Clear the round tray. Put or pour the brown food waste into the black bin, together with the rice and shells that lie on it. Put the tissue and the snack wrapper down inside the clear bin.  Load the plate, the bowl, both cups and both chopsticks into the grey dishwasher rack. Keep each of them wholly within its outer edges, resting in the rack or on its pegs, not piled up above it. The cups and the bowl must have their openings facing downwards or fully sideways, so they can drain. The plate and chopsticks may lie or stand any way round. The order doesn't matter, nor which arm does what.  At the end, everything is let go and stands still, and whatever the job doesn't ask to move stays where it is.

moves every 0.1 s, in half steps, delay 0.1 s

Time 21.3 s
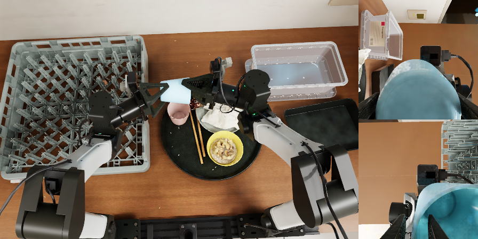C569 R501660337404501529501600498021 L491668336587503550502400503062

R538504501 L465500496
R545518497501500481500 L427500497501504510490
R540536486502498461500 L392502500498504521490
R509536482519494443500 L370486507510506543490
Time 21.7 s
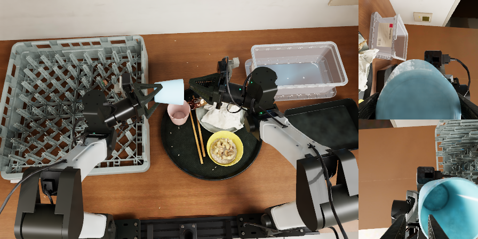C569 R507664337405510530507599489021 L483673336586510550504401512062

R485520490540490433500 L362458512528514562490
R471524497549490427506 L359446521547520577490
R462536499548490421506 L352450534559526585490
R464546503541492417505 L341482543550524591490
